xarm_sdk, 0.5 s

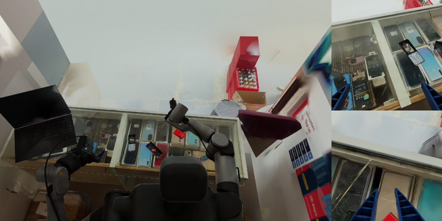R 590 -34 67, 49 1 -87, 17 -98 8, 24. L 332 409 177, 72 -33 -61, -38 -92 5, 101. Camera -126 23 1207, 57 0 -82, 0 -100 0
right.set_servo_cartesian([589.7, -33.9, 66.8, 175.0, -28.9, 12.0])
right.set_gripper_position(200)
left.set_servo_cartesian([331.5, 408.9, 177.3, 175.1, -52.6, -18.4])
left.set_gripper_position(850)

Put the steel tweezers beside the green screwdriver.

right.set_servo_cartesian([583.0, 38.0, 45.5, 185.6, -31.8, -4.4])
right.set_gripper_position(199)
